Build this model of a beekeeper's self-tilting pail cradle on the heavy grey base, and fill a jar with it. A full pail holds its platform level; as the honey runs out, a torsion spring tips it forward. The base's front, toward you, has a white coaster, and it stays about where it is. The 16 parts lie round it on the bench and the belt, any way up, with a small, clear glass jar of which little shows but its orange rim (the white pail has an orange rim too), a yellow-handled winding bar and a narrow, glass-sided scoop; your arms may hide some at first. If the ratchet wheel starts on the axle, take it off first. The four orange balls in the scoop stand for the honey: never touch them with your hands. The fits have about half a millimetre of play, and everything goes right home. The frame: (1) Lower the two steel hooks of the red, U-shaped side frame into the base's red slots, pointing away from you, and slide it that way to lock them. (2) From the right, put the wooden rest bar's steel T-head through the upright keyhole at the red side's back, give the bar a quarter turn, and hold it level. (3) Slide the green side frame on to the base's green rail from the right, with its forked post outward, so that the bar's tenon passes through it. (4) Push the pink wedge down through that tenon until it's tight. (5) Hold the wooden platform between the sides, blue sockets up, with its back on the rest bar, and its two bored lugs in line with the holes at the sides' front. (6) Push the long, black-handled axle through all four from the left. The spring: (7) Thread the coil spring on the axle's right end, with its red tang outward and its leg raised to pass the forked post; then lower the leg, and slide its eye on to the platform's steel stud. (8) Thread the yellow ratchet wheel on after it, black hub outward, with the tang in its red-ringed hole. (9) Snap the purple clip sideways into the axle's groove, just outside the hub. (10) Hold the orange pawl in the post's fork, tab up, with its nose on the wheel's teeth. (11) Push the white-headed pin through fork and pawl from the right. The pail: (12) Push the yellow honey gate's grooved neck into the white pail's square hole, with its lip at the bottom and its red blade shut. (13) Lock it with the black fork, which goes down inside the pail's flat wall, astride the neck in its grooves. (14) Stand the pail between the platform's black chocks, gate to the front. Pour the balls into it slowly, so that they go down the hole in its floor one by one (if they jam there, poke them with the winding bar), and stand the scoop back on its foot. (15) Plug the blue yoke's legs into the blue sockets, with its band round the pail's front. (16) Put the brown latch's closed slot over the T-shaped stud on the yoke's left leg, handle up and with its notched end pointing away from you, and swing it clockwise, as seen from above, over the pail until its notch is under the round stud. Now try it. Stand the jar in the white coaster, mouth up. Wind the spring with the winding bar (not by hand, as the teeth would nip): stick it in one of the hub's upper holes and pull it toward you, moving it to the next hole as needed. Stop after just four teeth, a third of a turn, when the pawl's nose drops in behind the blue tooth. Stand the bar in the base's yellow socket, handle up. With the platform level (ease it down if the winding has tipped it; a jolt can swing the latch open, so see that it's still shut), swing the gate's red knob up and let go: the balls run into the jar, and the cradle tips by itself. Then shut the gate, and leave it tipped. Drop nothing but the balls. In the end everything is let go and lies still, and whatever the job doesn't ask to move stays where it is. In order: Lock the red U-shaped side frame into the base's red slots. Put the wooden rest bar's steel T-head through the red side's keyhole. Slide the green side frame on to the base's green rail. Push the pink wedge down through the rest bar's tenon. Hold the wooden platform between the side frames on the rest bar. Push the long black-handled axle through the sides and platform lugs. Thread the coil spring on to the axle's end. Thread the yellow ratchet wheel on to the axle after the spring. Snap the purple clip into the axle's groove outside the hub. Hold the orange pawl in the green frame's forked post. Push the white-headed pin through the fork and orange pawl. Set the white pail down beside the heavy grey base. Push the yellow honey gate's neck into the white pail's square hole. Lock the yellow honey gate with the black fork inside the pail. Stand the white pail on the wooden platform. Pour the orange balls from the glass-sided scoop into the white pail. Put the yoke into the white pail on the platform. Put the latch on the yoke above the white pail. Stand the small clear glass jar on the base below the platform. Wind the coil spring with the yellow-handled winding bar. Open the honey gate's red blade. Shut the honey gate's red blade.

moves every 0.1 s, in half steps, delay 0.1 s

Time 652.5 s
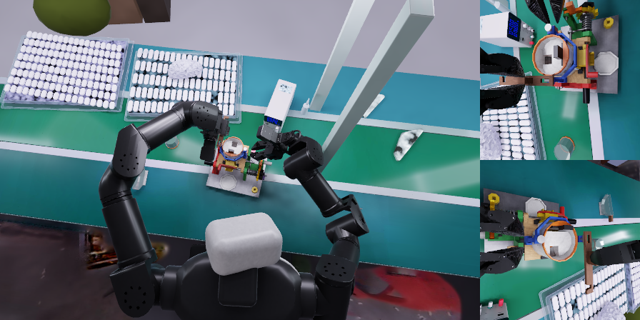C570 R509806370442579517525497597018e582762285 L478792386506596529402500521012e422697315

L500506497
L502506499
L502508499
L502508499
L500508500
